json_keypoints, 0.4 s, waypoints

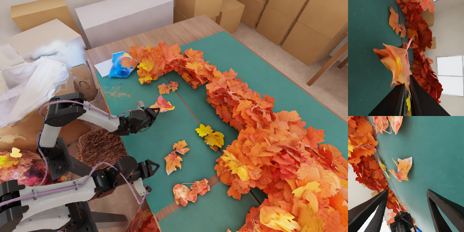R 353 -188 89, 74 -7 -67, -63 31 -72, 70. L 547 68 91, 91 29 -29, 34 -14 93, 8. Camera 323 -406 838, 31 44 -84, 81 -58 0
{"right": {"points": [264.4, -179.9, 170.2, 381.0, -201.8, 121.7, 324.6, -174.1, 57.1]}, "left": {"points": [438.1, 32.5, 126.3, 552.1, 65.7, 104.1, 542.5, 69.5, 78.3]}}

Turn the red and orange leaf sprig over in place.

{"right": {"points": [264.2, -179.7, 170.0, 380.9, -201.9, 121.6, 324.4, -174.0, 56.9]}, "left": {"points": [443.1, 52.7, 152.8, 561.9, 66.8, 137.3, 555.8, 72.6, 114.6]}}
